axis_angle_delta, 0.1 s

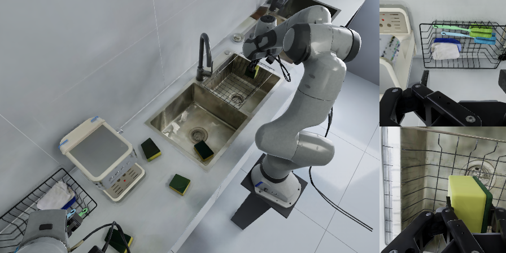R 389 -791 239, 2 -9 -100, -10 99 -9, 40. L 349 368 564, 47 2 -88, -1 100 1, 88. Camera 36 207 1236, 33 -40 -85, -77 -64 0

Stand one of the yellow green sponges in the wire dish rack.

right position: 1.0 -4.1 -3.3; rotation: 0.62 0.14 -0.78 7.4; gripper: 0.0
